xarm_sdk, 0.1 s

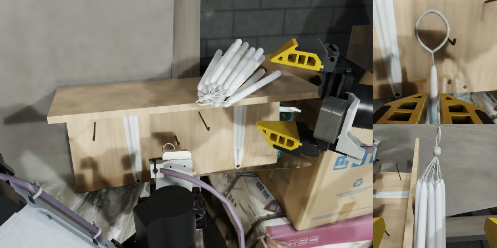R 157 -39 291, 34 94 9, -3 -8 100, 90. L 247 89 107, 99 -10 4, -10 -100 0, 9. Camera -268 158 478, 88 -17 -45, -19 -98 0
right.set_servo_cartesian([156.9, -39.0, 291.3, 85.1, -0.2, 160.3])
right.set_gripper_position(811)
left.set_servo_cartesian([247.4, 89.0, 107.1, 2.1, -87.7, 172.3])
left.set_gripper_position(84)

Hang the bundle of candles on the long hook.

right.set_gripper_position(806)
left.set_servo_cartesian([248.3, 75.8, 102.4, -23.6, -87.8, 198.2])
left.set_gripper_position(48)
